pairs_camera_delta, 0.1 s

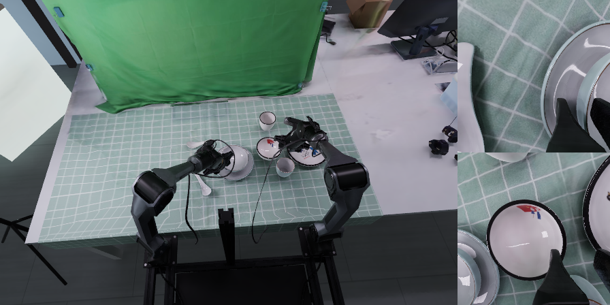R 241 -22 1091, -14 27 95, 96 26 7, 41. L -30 57 1094, 15 20 97, 80 -60 1, 29. Camera 1022, -2 -50 -86

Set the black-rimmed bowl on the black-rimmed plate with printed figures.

R: position x=+0 y=+0 z=+0 rotation rx=+0.0 ry=+0.0 rz=+0.0 grip=-1 | L: position x=-4 y=-18 z=-25 rotation rx=-1.3 ry=-0.8 rz=-6.7 grip=+1
